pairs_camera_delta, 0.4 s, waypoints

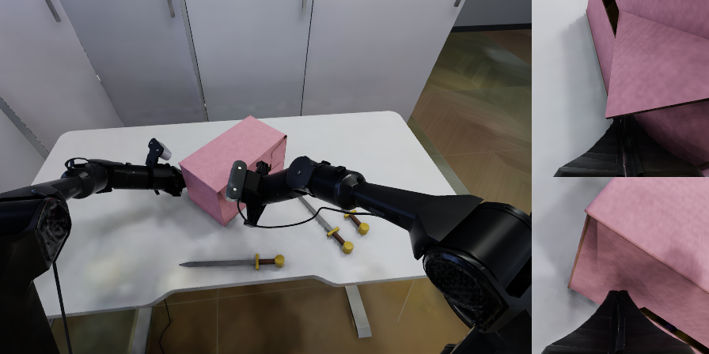R -64 49 635, -61 21 76, 18 -90 39, 0. L -193 7 728, 74 5 67, 58 45 -68, 0. Camera 607, 0 -65 -76

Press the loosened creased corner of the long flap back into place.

L: position x=+4 y=-1 z=-3 rotation rx=+0.4 ry=+1.2 rz=+0.5
